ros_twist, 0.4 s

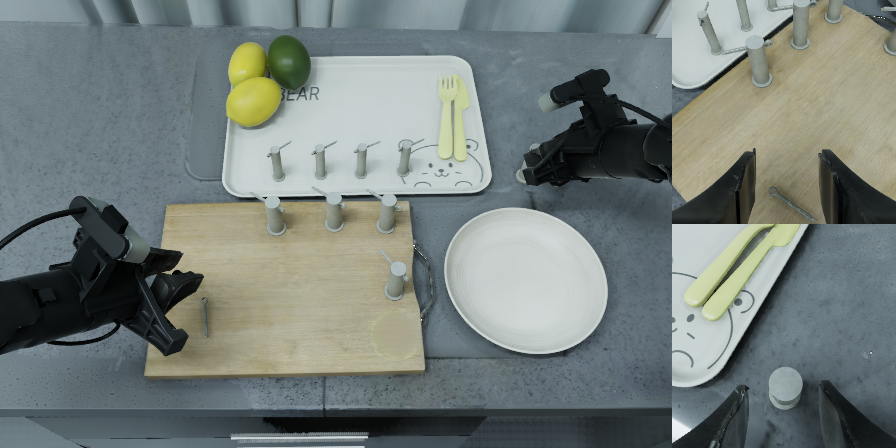R 494 -241 72, 55 32 -77, 52 -86 1, 35. L 277 182 140, 54 -52 -66, -70 -72 -1, 29. Camera 5 11 705, 51 2 -86, 3 -100 -1

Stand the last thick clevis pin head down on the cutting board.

right_twist: {linear: {x: 0.011, y: 0.008, z: -0.028}, angular: {x: 0.00, y: 0.00, z: 0.00}}
right_gripper: {position: 0.036}
left_twist: {linear: {x: 0.000, y: 0.000, z: 0.000}, angular: {x: 0.00, y: 0.00, z: 0.00}}
left_gripper: {position: 0.029}
